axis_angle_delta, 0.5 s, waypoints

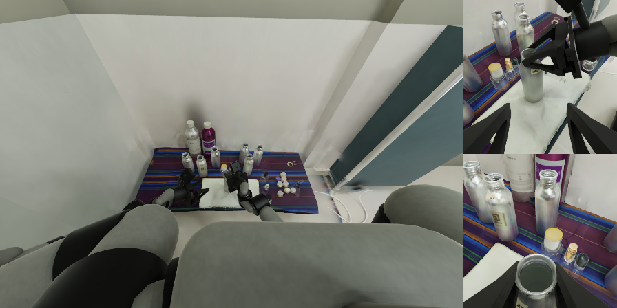R 494 71 150, 79 49 -37, 53 -85 0, 31. L 388 176 212, 57 -72 -40, -79 -61 -1, 52. Base. Camera 63 65 763, 68 -1 -73, 1 -100 2

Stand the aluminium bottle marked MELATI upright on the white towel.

right position: 0.1 0.0 0.1; rotation: 0.58 -0.80 0.14 0.4; gripper: 5.6
left position: 0.0 0.0 0.0; rotation: -0.62 -0.67 -0.40 0.1; gripper: 5.3
base: 0.0 0.0 0.0
